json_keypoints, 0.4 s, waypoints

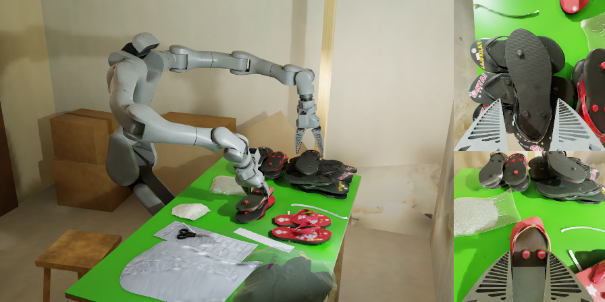R 520 -79 76, 7 62 -78, 100 -8 3, 67. L 656 272 151, 13 0 -99, -99 3 -13, 103. Camera 965 -1667 859, -32 88 -34, 94 34 0
{"right": {"points": [511.3, -152.6, 170.0, 476.7, -75.3, 74.6, 563.1, -81.8, 77.4]}, "left": {"points": [641.2, 272.1, 270.4, 595.1, 274.3, 143.5, 717.5, 270.3, 159.1]}}

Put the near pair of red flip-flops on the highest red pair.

{"right": {"points": [511.3, -151.8, 168.6, 465.6, -73.6, 72.9, 574.3, -81.8, 76.4]}, "left": {"points": [639.9, 272.7, 270.2, 595.4, 274.2, 142.7, 718.2, 271.0, 160.1]}}
